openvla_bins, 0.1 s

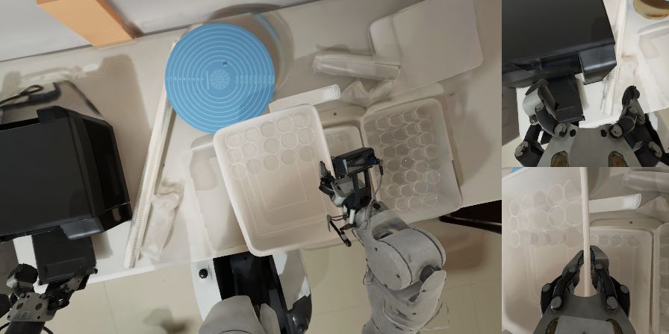R 179 -7 539, -36 -67 65, 93 -30 20, 7. L -461 231 521, 2 -82 58, 100 3 0, 120. Camera 710, 0 4 -100

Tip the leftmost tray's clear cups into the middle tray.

134 125 125 131 129 126 0 128 128 128 128 128 128 255
